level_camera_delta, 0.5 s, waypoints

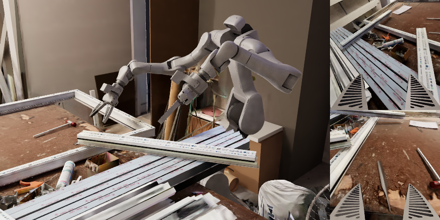R -404 786 2007, -50 71 -50, -71 0 70, 119. L -11 557 1414, -68 72 -13, 8 25 96, 119. Camera 887, 0 34 94, 100 0 0

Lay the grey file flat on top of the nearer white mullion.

R479548481500499500500 L500500500500500500501
